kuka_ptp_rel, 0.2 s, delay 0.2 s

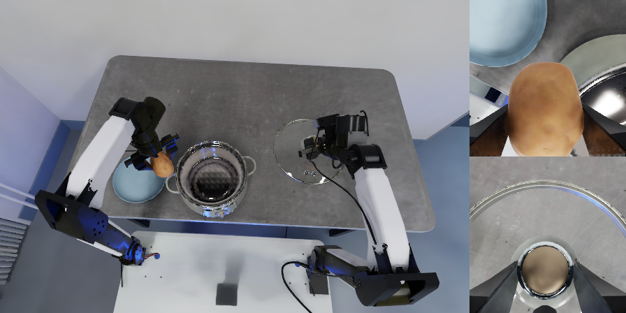R joints 5 73 72 -51 -8 -11, 335 -252 232, 55 18 -82, 30 -95 0, 45. L joints -15 93 90 -89 5 -50, 263 218 188, -10 -6 -99, 58 -81 -1, 56. Camera -30 -11 902, 42 0 -91, 4 -100 2

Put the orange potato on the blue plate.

R: GRIP(0.0)
L: PTP_REL {A1 4.60, A2 -0.20, A3 -2.84, A4 2.39, A5 -0.20, A6 4.60}
L: GRIP(16.2)
